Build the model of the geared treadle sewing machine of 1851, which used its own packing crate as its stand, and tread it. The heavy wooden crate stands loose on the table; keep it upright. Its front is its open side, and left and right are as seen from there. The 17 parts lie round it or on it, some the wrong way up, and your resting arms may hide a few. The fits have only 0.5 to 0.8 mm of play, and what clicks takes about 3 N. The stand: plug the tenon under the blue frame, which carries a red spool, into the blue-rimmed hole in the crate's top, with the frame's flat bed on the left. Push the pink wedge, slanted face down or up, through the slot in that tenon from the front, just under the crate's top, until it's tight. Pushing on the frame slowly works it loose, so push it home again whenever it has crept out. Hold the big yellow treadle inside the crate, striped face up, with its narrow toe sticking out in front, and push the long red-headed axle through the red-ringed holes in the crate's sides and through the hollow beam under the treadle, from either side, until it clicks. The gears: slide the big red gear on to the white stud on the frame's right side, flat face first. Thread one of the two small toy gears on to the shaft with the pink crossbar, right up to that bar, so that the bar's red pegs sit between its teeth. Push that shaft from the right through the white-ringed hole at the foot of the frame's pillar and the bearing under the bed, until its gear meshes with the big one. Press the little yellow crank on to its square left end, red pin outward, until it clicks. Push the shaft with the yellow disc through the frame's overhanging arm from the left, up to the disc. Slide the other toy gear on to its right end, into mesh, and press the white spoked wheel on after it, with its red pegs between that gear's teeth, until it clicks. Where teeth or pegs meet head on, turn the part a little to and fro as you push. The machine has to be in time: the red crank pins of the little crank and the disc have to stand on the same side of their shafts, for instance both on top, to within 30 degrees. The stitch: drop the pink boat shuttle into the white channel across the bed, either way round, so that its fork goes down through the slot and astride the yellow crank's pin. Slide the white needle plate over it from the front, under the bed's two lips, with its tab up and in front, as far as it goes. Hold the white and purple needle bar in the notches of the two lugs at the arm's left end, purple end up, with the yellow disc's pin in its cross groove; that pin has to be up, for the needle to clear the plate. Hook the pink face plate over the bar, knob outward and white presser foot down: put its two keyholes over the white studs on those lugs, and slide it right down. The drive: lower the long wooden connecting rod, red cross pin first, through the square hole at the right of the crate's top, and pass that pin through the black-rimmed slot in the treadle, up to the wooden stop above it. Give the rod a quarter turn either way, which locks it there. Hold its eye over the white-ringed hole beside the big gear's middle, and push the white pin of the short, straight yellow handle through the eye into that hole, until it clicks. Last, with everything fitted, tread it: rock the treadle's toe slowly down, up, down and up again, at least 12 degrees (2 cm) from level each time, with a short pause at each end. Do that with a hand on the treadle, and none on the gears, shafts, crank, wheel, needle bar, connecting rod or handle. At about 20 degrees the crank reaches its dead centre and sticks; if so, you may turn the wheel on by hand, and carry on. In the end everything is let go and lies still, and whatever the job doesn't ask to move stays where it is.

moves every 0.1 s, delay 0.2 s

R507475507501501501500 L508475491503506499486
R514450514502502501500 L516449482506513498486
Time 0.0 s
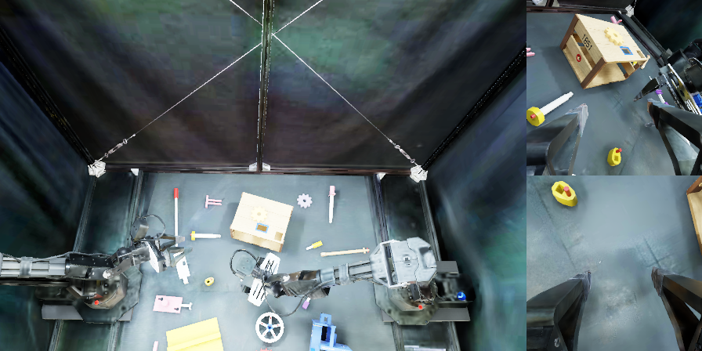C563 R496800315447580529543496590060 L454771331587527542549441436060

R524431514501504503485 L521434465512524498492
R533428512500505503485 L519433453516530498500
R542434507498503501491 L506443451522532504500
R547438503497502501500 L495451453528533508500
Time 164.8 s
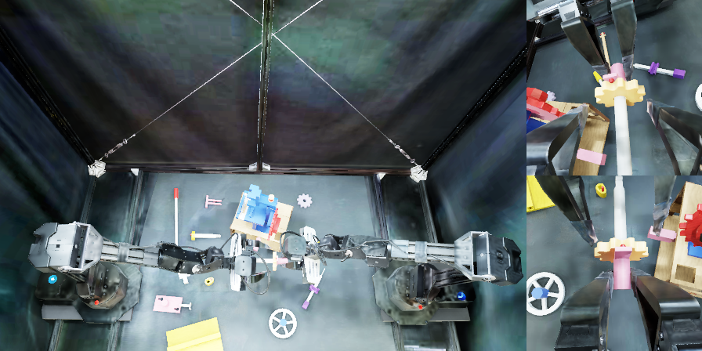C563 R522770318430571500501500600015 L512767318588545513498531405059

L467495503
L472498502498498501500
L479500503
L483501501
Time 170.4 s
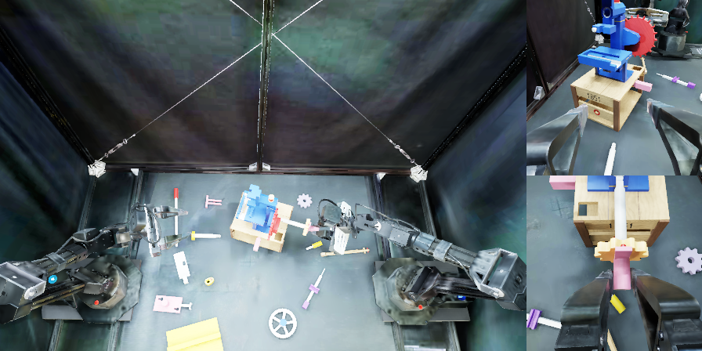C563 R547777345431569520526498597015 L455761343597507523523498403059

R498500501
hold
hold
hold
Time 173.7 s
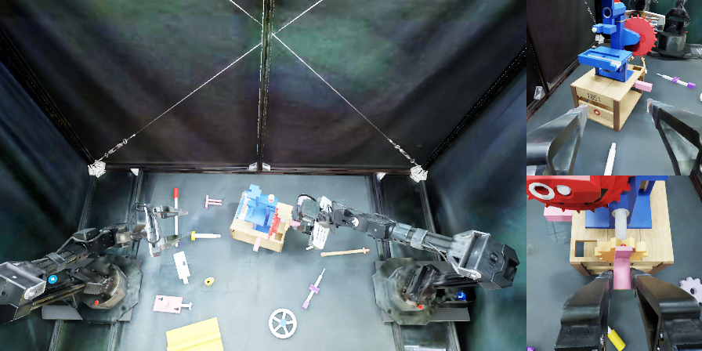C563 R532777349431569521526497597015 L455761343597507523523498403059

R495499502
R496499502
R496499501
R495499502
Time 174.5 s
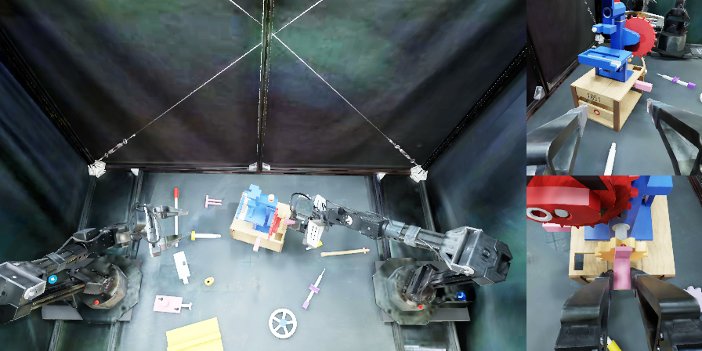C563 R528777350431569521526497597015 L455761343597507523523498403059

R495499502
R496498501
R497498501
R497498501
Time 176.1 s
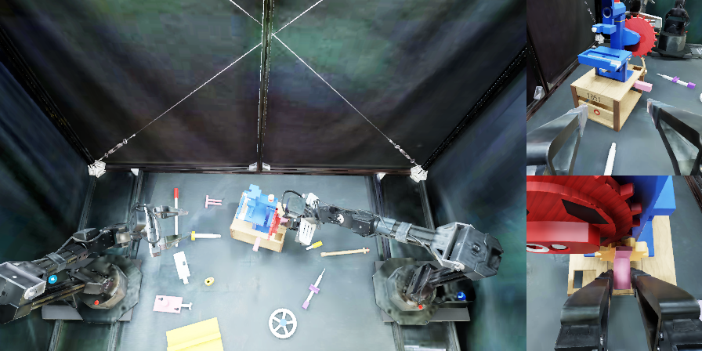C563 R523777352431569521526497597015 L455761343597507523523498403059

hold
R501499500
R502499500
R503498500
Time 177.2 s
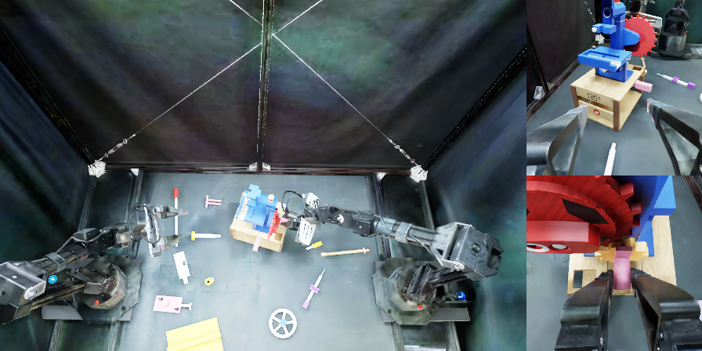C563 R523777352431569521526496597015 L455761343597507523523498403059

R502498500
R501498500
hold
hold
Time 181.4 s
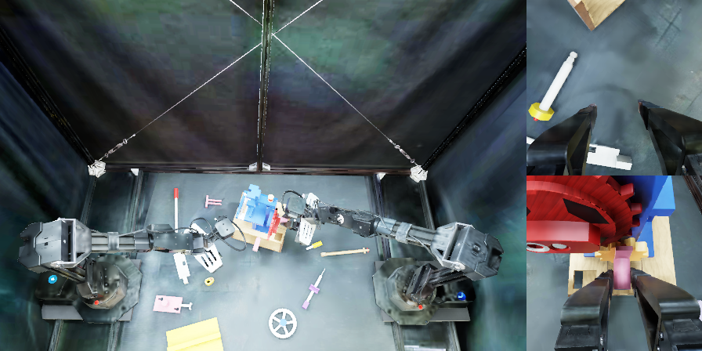C563 R523777352431569521526496597015 L469794327522597513557498418041

L490507464493505512500
L496502482496502505500
L502496492
L506494498
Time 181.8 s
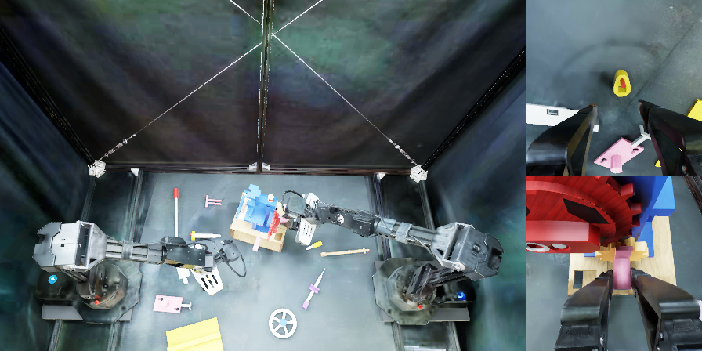C563 R523777352431569521526496597015 L464799310501600500553499415041

L506493499
L506493499501502498500
L506493499501502498500
L506493499501502498500
L504494500
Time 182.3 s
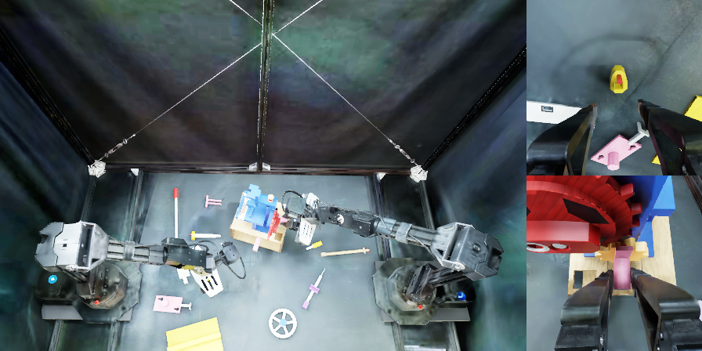C563 R523777352431569521526496597015 L464799309499600498553499416041

L502496500
L502497500
hold
hold
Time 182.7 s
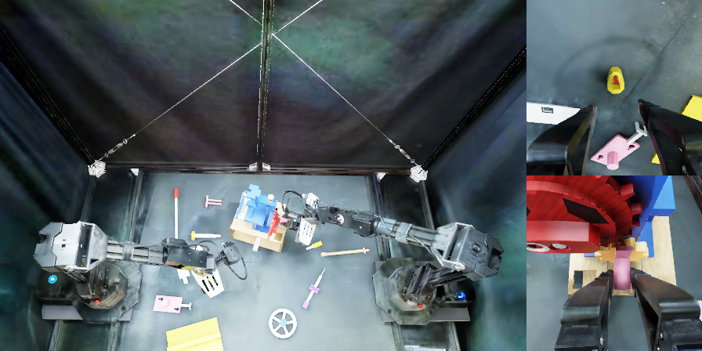C563 R523777352431569521526496597015 L465798309501600499552499415041

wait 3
L499509501
L498516501
L496521502501499501500
L492523501
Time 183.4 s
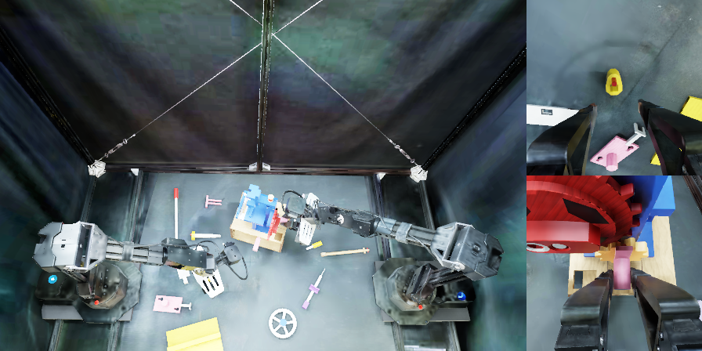C563 R523777352431569521526496597015 L466798309503600499552498415041

L491521501501499503500
L491518500
L492513500
L493512499
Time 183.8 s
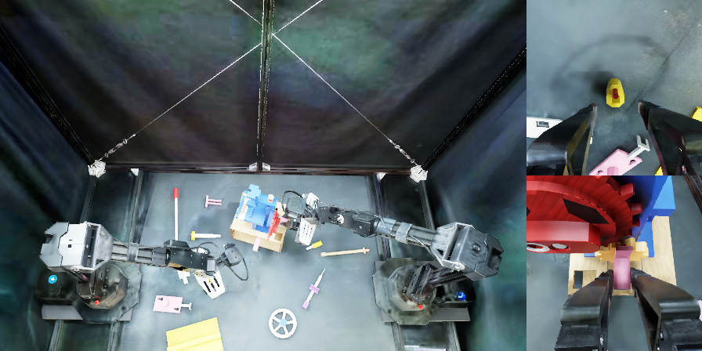C563 R523777352431569521526496597015 L466803309503600500552499415041

L495513499
L496514498499500502500
L497513499
L495511499
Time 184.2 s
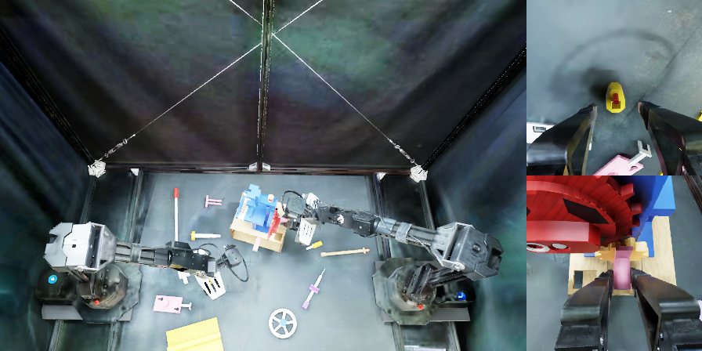C563 R523777352431569521526496597015 L467805309503600501552499414041

L494509499
L493507499
L493506500
L493506499
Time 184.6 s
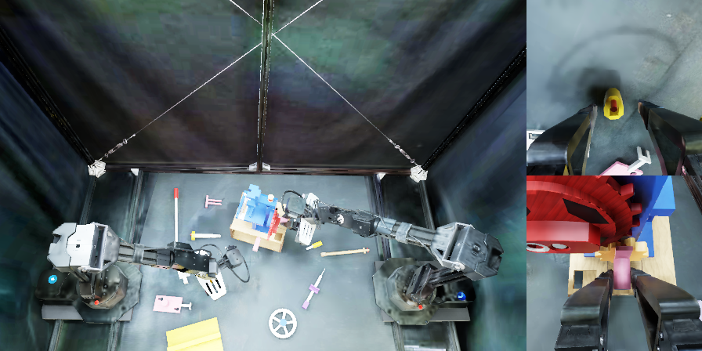C563 R523777352431569521526496597015 L467807309504600500552498414041

L493506500
L494505500
L495504500
L498502501
hold
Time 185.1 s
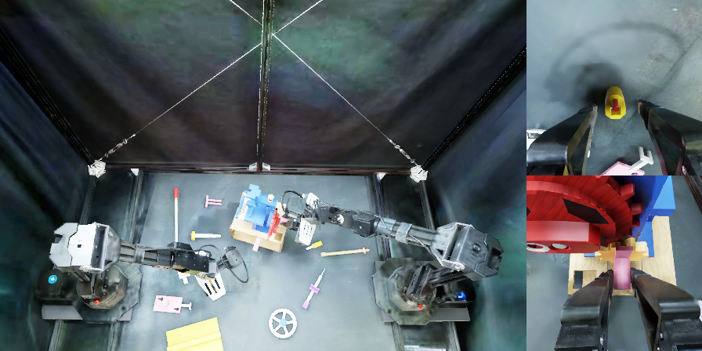C563 R523777352431569521526496597015 L466808309502600500552499414041

hold
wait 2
L500500500500500500469
L500500500500500500469
L500500500500500500482
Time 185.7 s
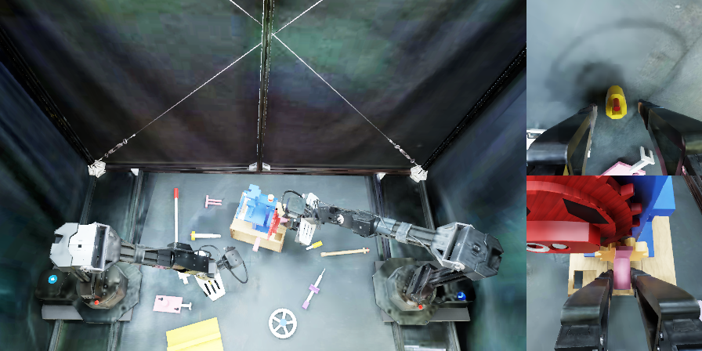C563 R523777352431569521526496597015 L466808309502600500552499414034

L500500500500500500491
L500500500500500500492
L500500500500500500492
L504479508501493498490
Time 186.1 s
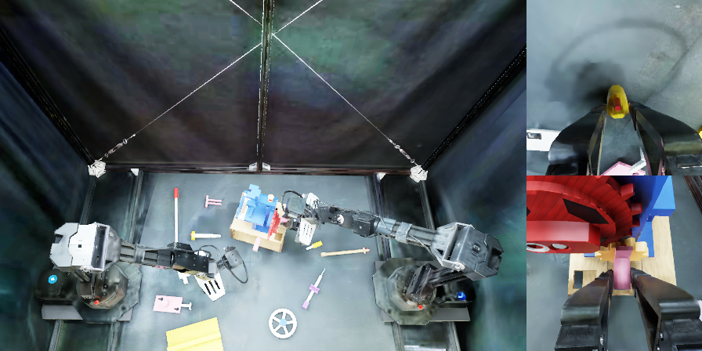C563 R523777352431569521526496597015 L466808309502600500552499414019

L509458516502486497490
L507437524503478496490
L502427527504473497490
L483429519504476500490
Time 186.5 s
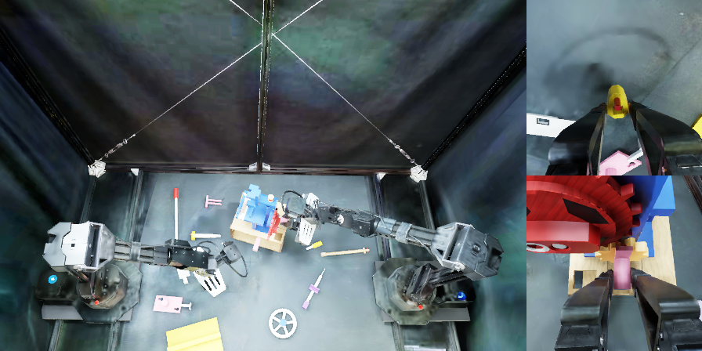C563 R523777352431569521526496597015 L466801312501600501560500420019

L467435510504480504490
L465463514507493502490
L469488521509503500490
L493508541513506494490
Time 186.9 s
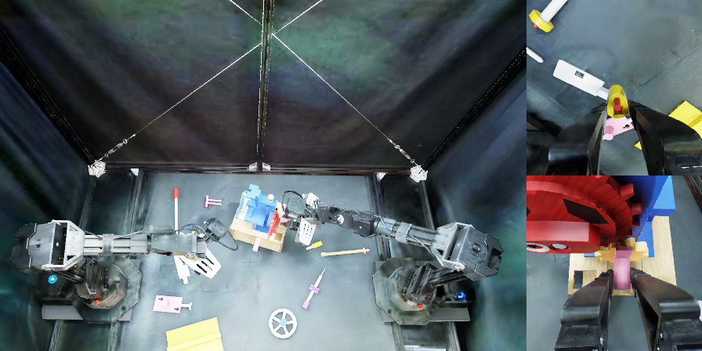C563 R523777352431569521526496597015 L458780317498600506579505439019

L514515558517505488490
L529512569519505483490
L532508570520507481490
L533503570520510481490
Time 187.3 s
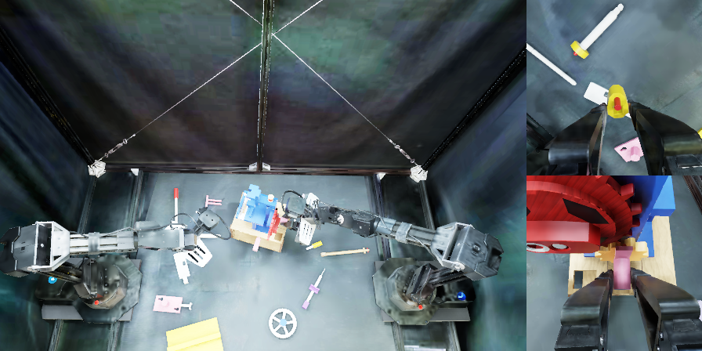C563 R523777352431569521526496597015 L457781331507597521576508435019

L533499570521512481490
L533494570522516479490
L534491570523520478490
L531489559522526476490
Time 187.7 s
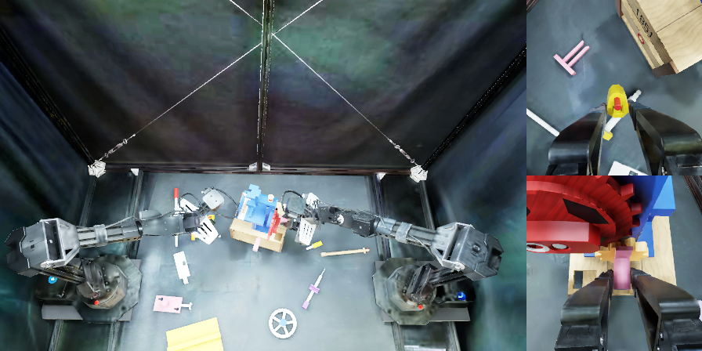C563 R523777352431569521526496597015 L468783356533585541569508428019

L524488546520524478490
L517490528512520483490
L511493510509527483490
L508495499510536481490
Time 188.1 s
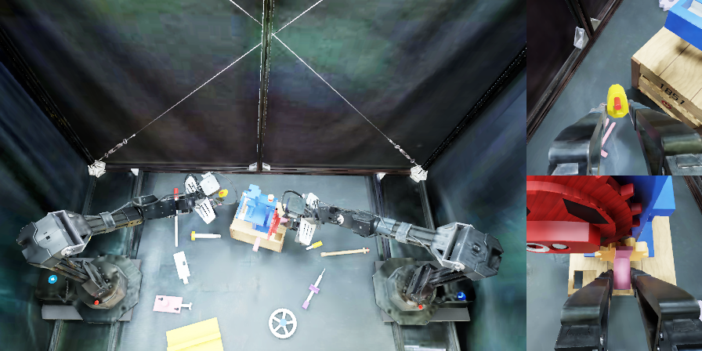C563 R523777352431569521526496597015 L477780376565560547551511415019

L496491487505538475490
L487487477500537472490
L477479473495534468490
L471471475492532466490
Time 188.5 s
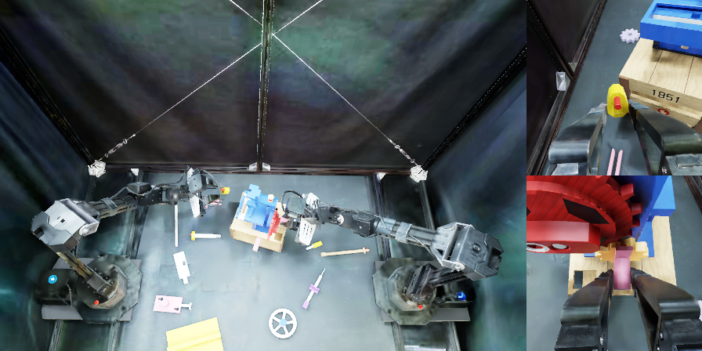C563 R523777352431569521526496597015 L478778375591537519516511402019

L481470503491519465490
L493474528491508466490
L526492525493503479490
L551506513496503491490
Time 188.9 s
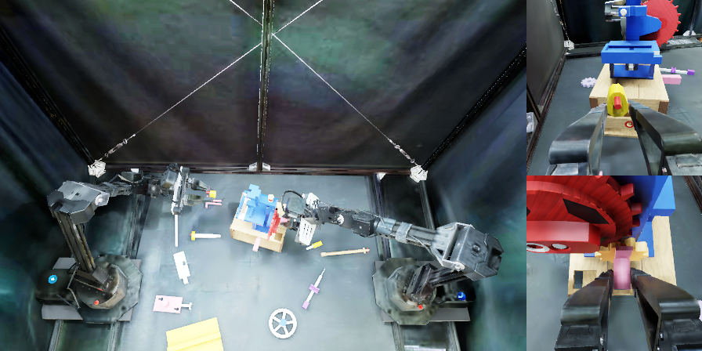C563 R523777352431569521526496597015 L470771371599498487487501401019

L558508483503508502490
L551505463509512508490
L532506460507511509490
L519506463505510508490
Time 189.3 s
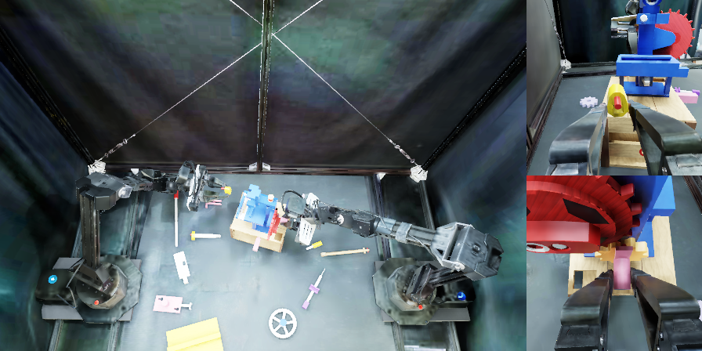C563 R523777352431569521526496597015 L484774372598490481481498402019

L510501477502506504490
L504497489501503501490
L502493497
L501493499
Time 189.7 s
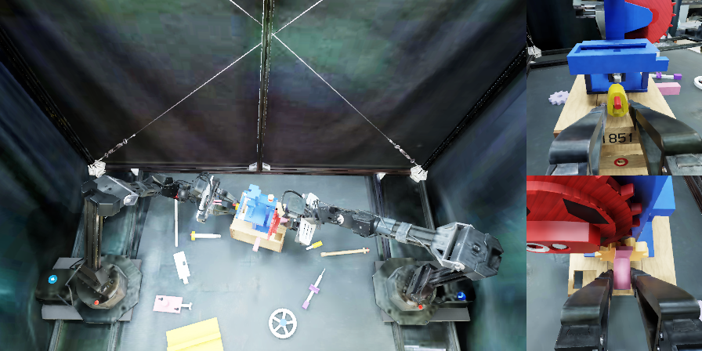C563 R523777352431569521526496597015 L491779361596500471471500404019

L501492499
L501492499
L501493499
L501496499
L501497499
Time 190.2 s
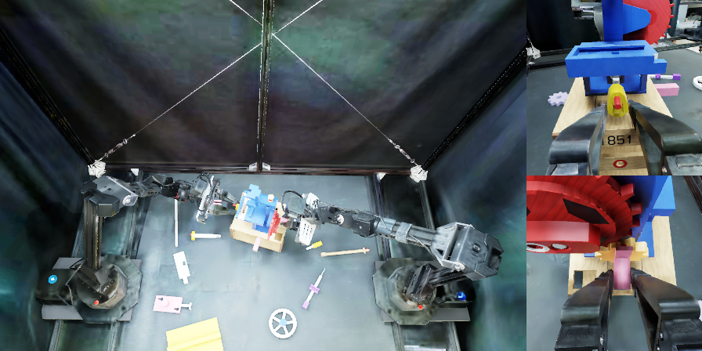C563 R523777352431569521526496597015 L491778361596500471471501404019

L501497499
hold
hold
hold
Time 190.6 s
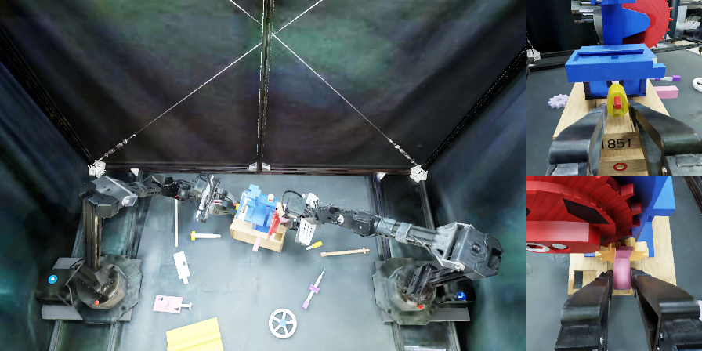C563 R523777352431569521526496597015 L491777361595499470470501405019

hold
L503499499501500500490
L506500499
L508499498
L508499498502500500490
L508498500
L509496500
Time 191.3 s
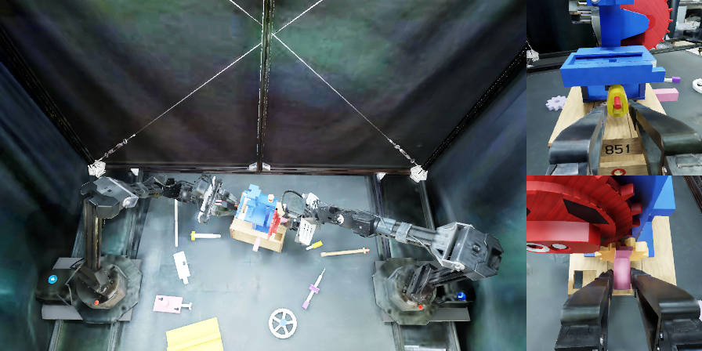C563 R523777352431569521526496597015 L492777359595499470470501405019

L506496502
L504497502
L502497504
L502497505
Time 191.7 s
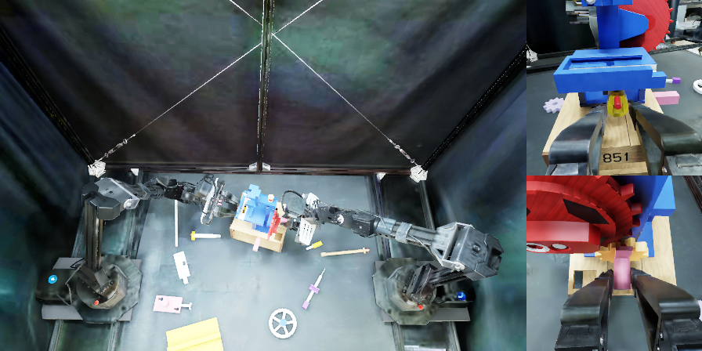C563 R523777352431569521526496597015 L494777358595500470470501405019

L502497504
L502498503
L501499502
hold
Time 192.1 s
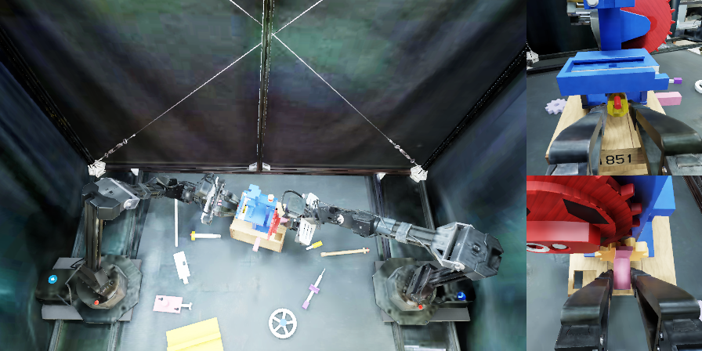C563 R523777352431569521526496597015 L495776359595500470470502405019

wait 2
L501503500
L502506499499500501490
L503507499
L504507498
L504507497
L504506497
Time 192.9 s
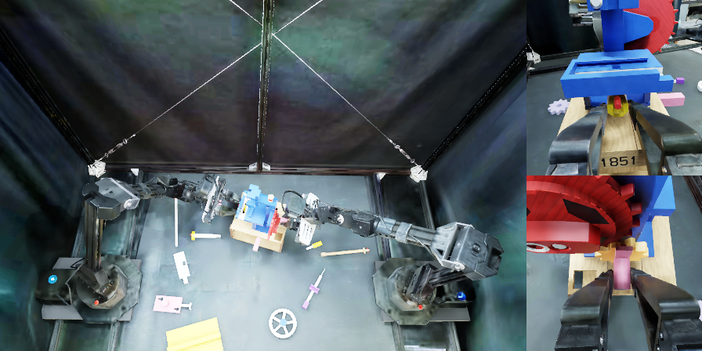C563 R523777352431569521526496597015 L495776360596500471471503404019

L504506498
L506505498
L507506497
L500500500500500500490
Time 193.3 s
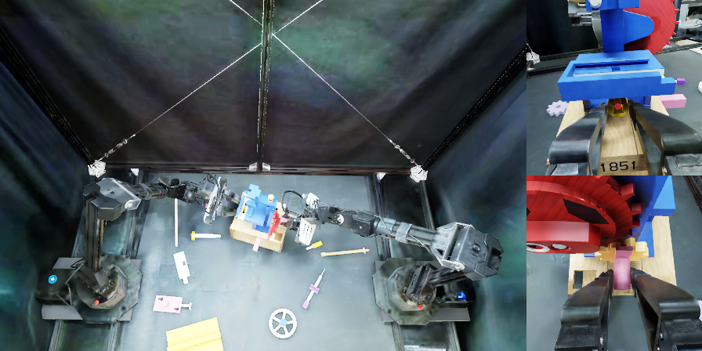C563 R523777352431569521526496597015 L497776359596500471471503404019

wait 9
L498500501
L495499501
L492499502
L490498501
L490499501
L494501501
L497503500
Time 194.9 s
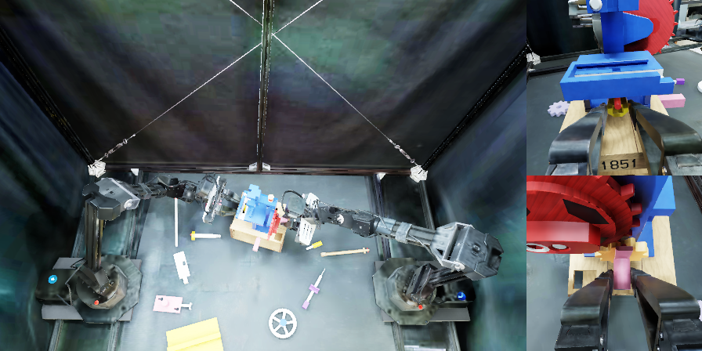C563 R523777352431569521526496597015 L496776360596500470470503405019

L497503500
L497502500
L498502499
L498502499
L497502500
L497502500
L498502500
L498502500
L499502499
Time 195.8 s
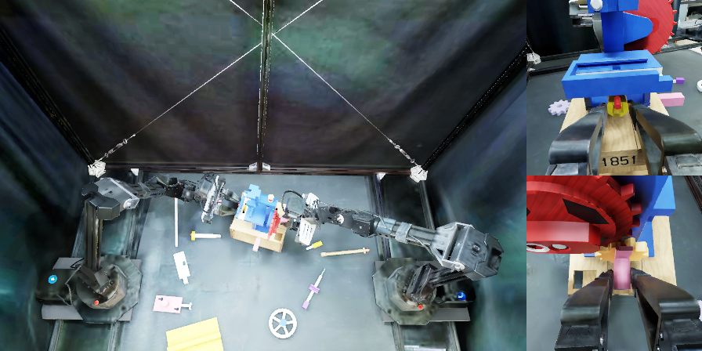C563 R523777352431569521526496597015 L495776360596500470470503405019

L499502499
L500502499
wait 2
L502502498
L504502497501500501490
L504501498
L504500497
L504499497
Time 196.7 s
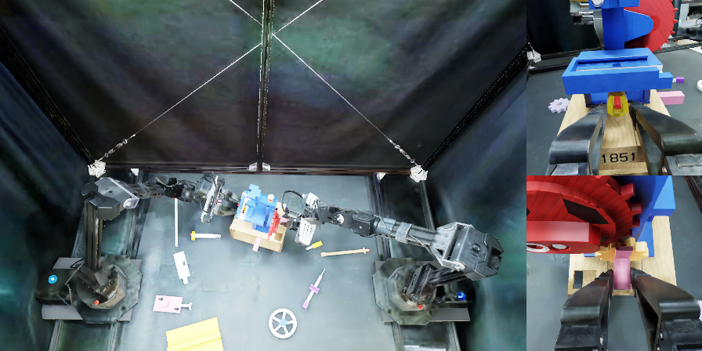C563 R523777352431569521526496597015 L495776360596500471471502404019

L503499497
L503499497
L502498499
hold
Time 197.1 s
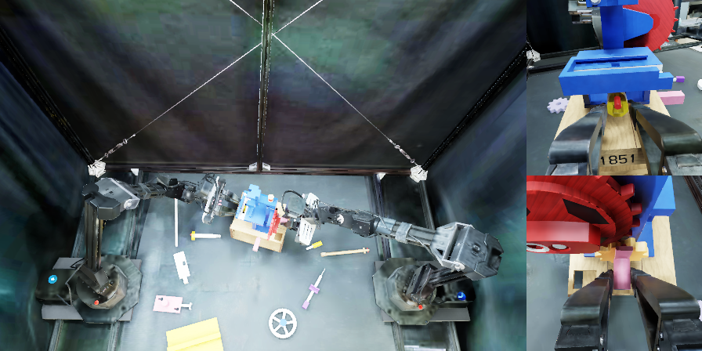C563 R523777352431569521526496597015 L495777359596501471471503404019

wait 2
L501501500499500500490
L502504500497500501490
L503504499
L504503499
L505503498
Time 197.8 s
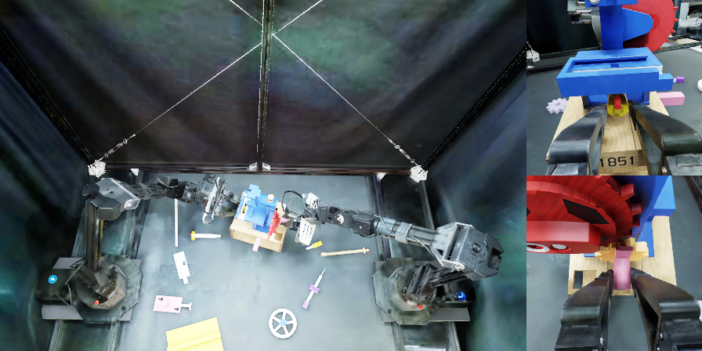C563 R523777352431569521526496597015 L496777359596501471471502404019

L506503498
L509503497
L500500500500500500490
L500500500
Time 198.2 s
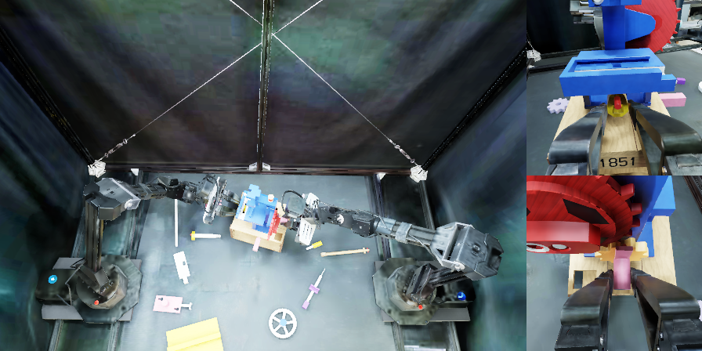C563 R523777352431569521526496597015 L496777360596500472472501404019

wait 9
L497499500
L494499501
L492498502
L490498503
L490497503
L493499504
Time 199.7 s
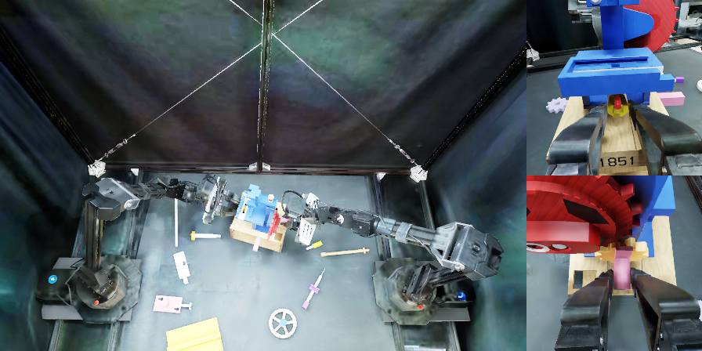C563 R523777352431569521526496597015 L496777359596501471471502404019

L496501504
L497501503
L496501503
L496501503
L496501503
L496501503
L496501503
L497501503
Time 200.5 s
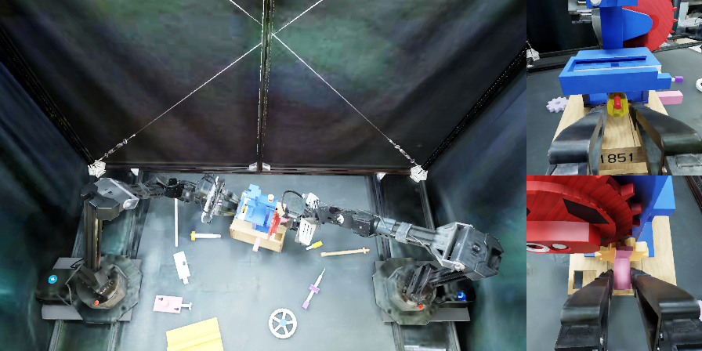C563 R523777352431569521526496597015 L495776359596501470470502404019

L498502502
L499502501
hold
hold
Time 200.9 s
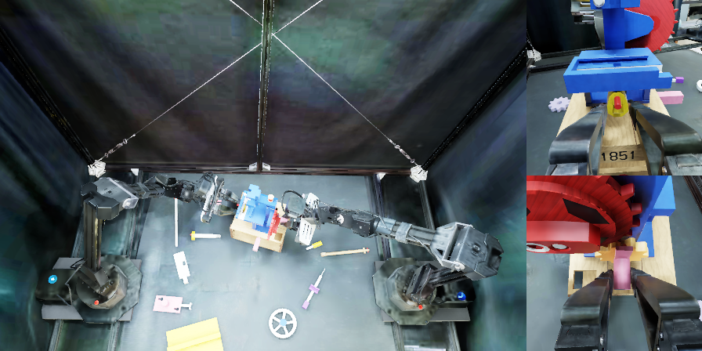C563 R523777352431569521526496597015 L494776360596500471471501404019

hold
L502500498501501499490
L504499497503502499490
L504498496503502499490
L504497498
L504497498
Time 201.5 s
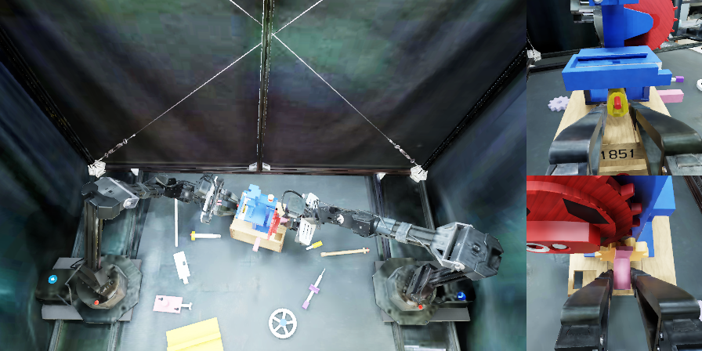C563 R523777352431569521526496597015 L494777360596500471471502404019

L504497498
L504497498
L504497498
L503498498
L502498499
hold
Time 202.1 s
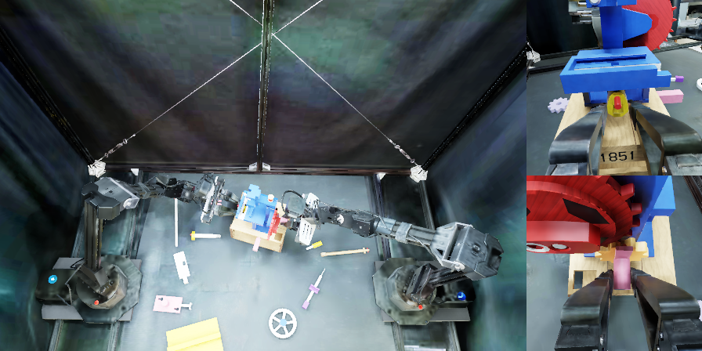C563 R523777352431569521526496597015 L494777360595500470470503405019

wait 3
L502500500499499500490
L504500501498499501490
L505500500
L504500499
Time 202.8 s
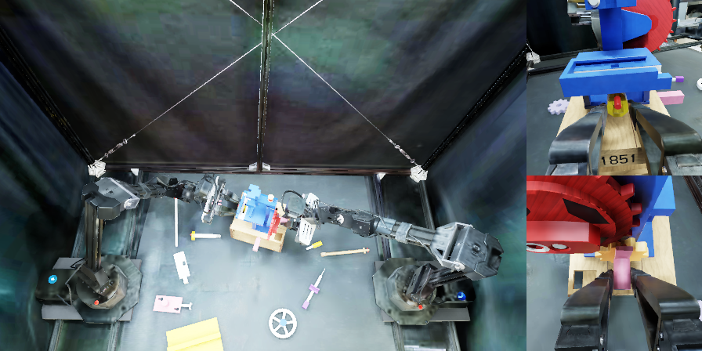C563 R523777352431569521526496597015 L495776360595500470470504405019

L504500499
L503500500
L504500500
L506500499
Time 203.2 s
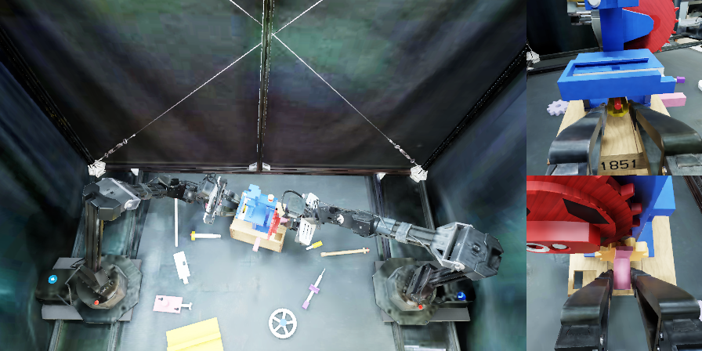C563 R523777352431569521526496597015 L496776359595501470470503405019

L500500500500500500490
L500500500
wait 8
L497500501
L494499502
L491498502
L489498503
L491498502
L494499501
L497501500
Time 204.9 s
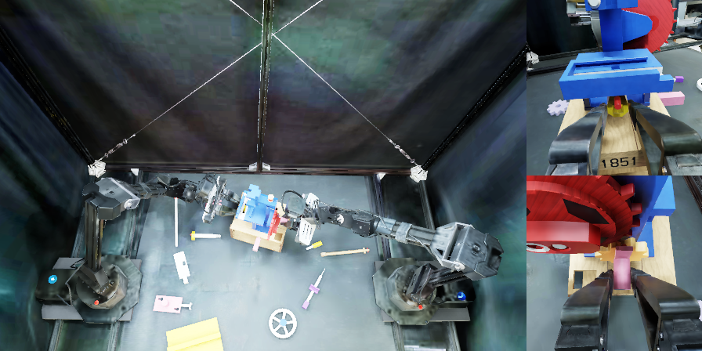C563 R523777352431569521526496597015 L495776360595501470470504405019

L497501499
L497500500
L497500500
L497501500
L497501500
L497500500
L497501500
L498501500
L498501499
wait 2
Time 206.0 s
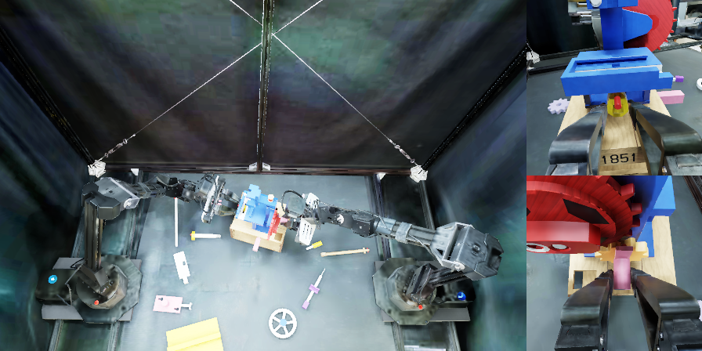C563 R523777352431569521526496597015 L495776360595501470470503405019

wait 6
L502499499
L504499498
L504499498
L503499499
L503499498
